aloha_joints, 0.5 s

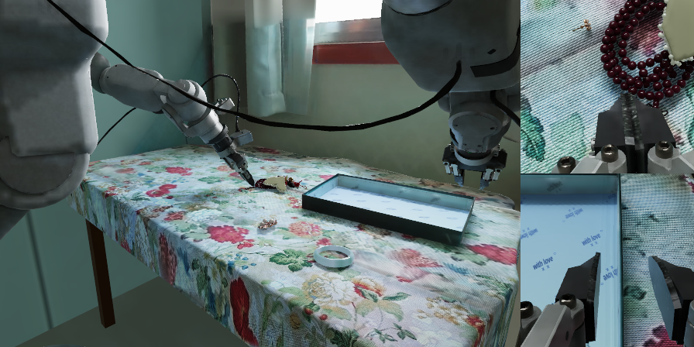R joints -26 12 -28 81 77 -18 -9, 598 -496 110, 73 12 -67, 17 -99 0, 32. L joints 12 -56 55 -102 -97 21 -58, 510 26 11, 55 -16 -82, -26 -96 1, 0. Camera -150 -669 327, 68 68 -29, 71 -71 0
[0.206, -0.980, 0.956, -1.782, -1.694, 0.364, -1.012, 0.00, -0.446, 0.204, -0.480, 1.415, 1.352, -0.309, -0.153, 0.32]

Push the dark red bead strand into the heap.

[0.178, -0.766, 0.921, -2.062, -1.718, 0.385, -1.041, 0.40, -0.446, 0.204, -0.480, 1.415, 1.352, -0.309, -0.153, 0.32]
